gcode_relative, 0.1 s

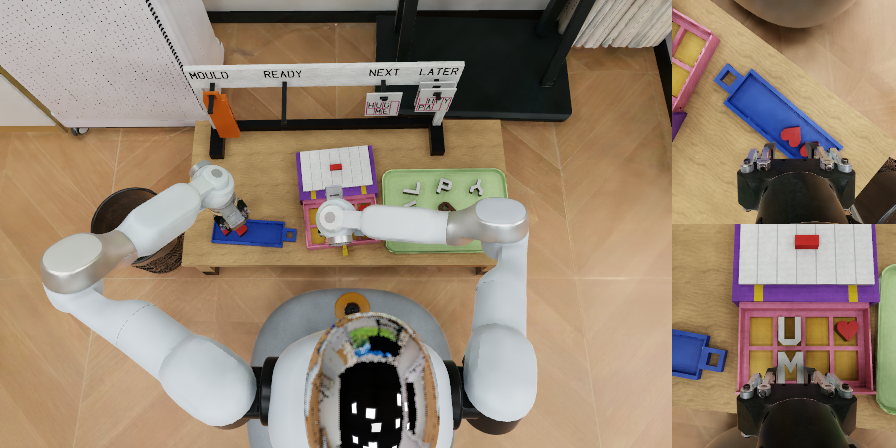R 418 45 266, 19 2 -98, 11 -99 0, 38. L 437 324 270, 0 0 -100, -60 80 0, 46. Camera 32 32 1584, 29 1 -96, 0 -100 -1

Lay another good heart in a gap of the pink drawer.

T1 G91 G1 X-0.1 Y-0.1 Z-3.4 A0.0 B0.0 C0.0 S26.6
T2 G91 G1 X-2.8 Y-2.7 Z-6.2 A0.0 B0.0 C0.0 S46.8
